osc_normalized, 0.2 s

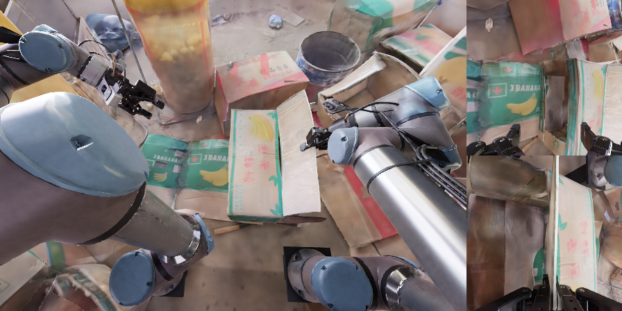R 376 -217 389, 2 58 -82, 3 82 58, 5. L 487 285 418, -11 -65 -75, 0 -76 65, 80. Camera 82 0 945, 42 3 -91, 3 -100 -1

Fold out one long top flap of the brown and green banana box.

[0.002, -0.010, -0.005, 0.000, 0.000, 0.000, 1.00, -0.023, -0.057, -0.037, -0.086, -0.001, 0.009, -0.83]
